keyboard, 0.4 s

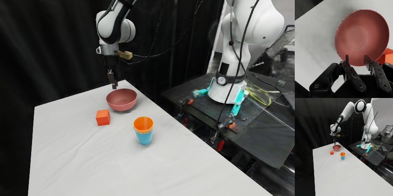R -189 347 633, 1 98 -18, 4 -18 -98, 42. Camera 459, -2 57 82, 100 3 0

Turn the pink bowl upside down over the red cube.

> d12 f2 w33 k2 e2 x1
